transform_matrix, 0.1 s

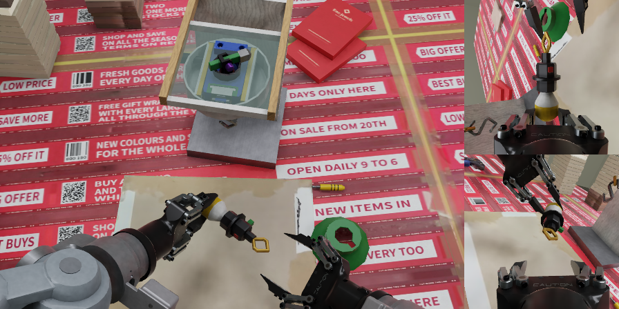R 383 -73 88, 68 55 -49, 73 -60 34, 72. L 465 23 118, 59 -56 -58, -43 39 -81, 36. Camera 126 24 840, 51 -6 -86, -11 -99 0
right matrix: 0.109 0.728 0.677 0.383 0.590 -0.596 0.545 -0.073 0.800 0.340 -0.494 0.088; gripper: 0.072
left matrix: -0.683 -0.432 0.589 0.465 -0.730 0.392 -0.560 0.023 0.011 -0.812 -0.583 0.118; gripper: 0.036

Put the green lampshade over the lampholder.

right matrix: 0.226 0.766 0.602 0.403 0.683 -0.566 0.462 -0.100 0.695 0.306 -0.651 0.088
left matrix: -0.683 -0.432 0.588 0.465 -0.730 0.392 -0.560 0.023 0.011 -0.812 -0.584 0.118; gripper: 0.020
